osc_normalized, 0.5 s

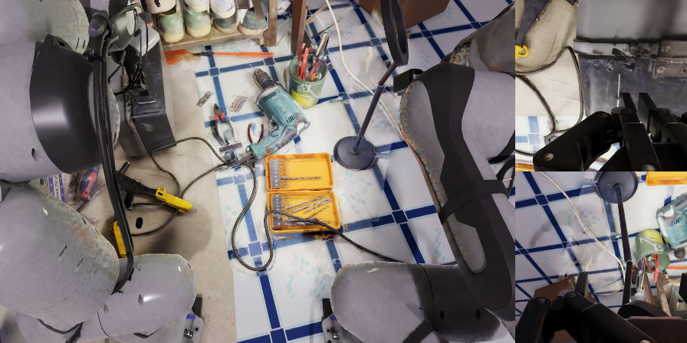R 352 -291 416, 51 0 -86, -1 100 0, 89. L 530 307 220, 1 0 -100, 97 22 1, 13. Camera -99 2 919, 49 1 -87, 1 -100 -1

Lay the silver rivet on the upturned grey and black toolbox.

[0.000, 0.000, 0.000, 0.000, 0.000, 0.000, -1.00, -0.001, -0.001, 0.150, 0.000, 0.000, 0.000, 0.69]
